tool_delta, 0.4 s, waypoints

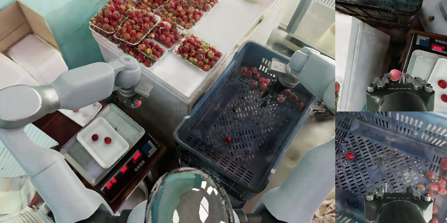R 385 1045 557, -20 98 4, 27 2 96, 43. L -147 1018 537, 3 99 15, -43 14 -89, 31. Camera 1277, -2 90 44, 100 2 0

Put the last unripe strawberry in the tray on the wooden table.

R500500500500500500501 L355518550505495486499
